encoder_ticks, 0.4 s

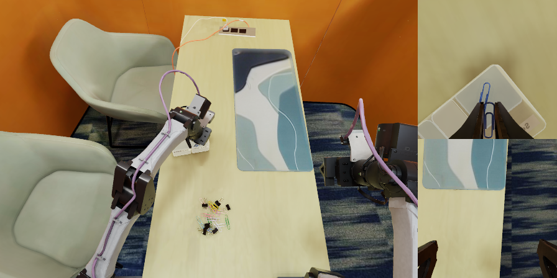R joints -12 75 90 -78 -5 -12, 278 -351 295, 46 0 -89, 2 -100 1, 90. L joints -29 150 141 -61 0 0, 514 28 61, 31 -16 -94, -48 -88 -1, 9. Camera 24 2 899, 50 -1 -87, -1 -100 1
1914,2899,3070,1159,1988,1914,90,1718,3755,3657,1358,2044,2046,9

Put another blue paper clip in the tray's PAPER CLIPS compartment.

1914,2899,3070,1159,1988,1914,90,1721,3810,3713,1348,2045,2049,24
